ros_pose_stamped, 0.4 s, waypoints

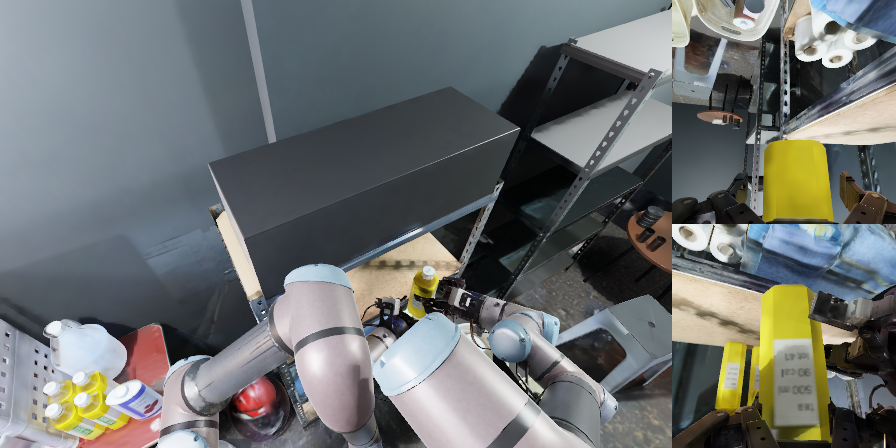R 406 -236 158, 59 72 -37, -77 63 0, 54. L 395 -236 80, 69 -65 -31, 69 73 0, 87. Camera -80 -4 989, 66 1 -75, -1 -100 -2
right_pose: {position: {x: 0.4062, y: -0.2362, z: 0.1581}, orientation: {x: -0.354, y: 0.750, z: 0.241, w: 0.504}}
right_gripper: {position: 0.0539}
left_pose: {position: {x: 0.3955, y: -0.2355, z: 0.0804}, orientation: {x: 0.299, y: 0.752, z: -0.217, w: 0.546}}
left_gripper: {position: 0.0868}

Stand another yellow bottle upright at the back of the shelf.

right_pose: {position: {x: 0.4061, y: -0.2361, z: 0.1581}, orientation: {x: -0.354, y: 0.750, z: 0.241, w: 0.504}}
right_gripper: {position: 0.0144}
left_pose: {position: {x: 0.3717, y: -0.2119, z: 0.0814}, orientation: {x: 0.298, y: 0.752, z: -0.217, w: 0.546}}
left_gripper: {position: 0.0872}
